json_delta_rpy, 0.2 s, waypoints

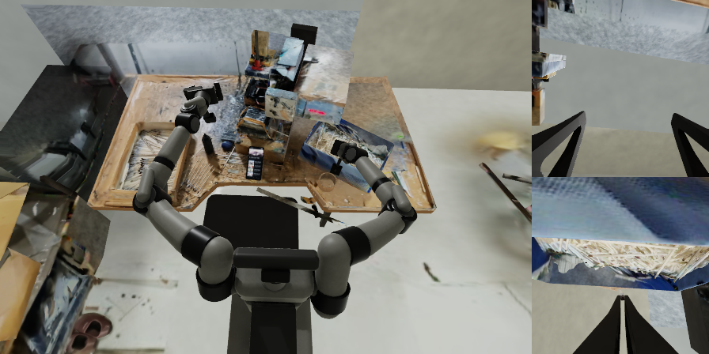R 603 -321 180, 58 -29 -76, 43 90 -1, 4. L 701 271 449, 97 6 -25, -9 99 -14, 89. Camera -154 13 1192, 52 2 -86, 2 -100 -1

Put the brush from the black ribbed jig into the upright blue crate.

{"right": {"position": {"x": 3.7, "y": -3.7, "z": -1.9}, "rotation": {"roll": 0.8, "pitch": 0.5, "yaw": -0.3}, "grip": 0.00}, "left": {"position": {"x": 0.0, "y": 0.1, "z": 0.0}, "rotation": {"roll": 0.0, "pitch": -0.1, "yaw": 0.1}, "grip": 1.00}}
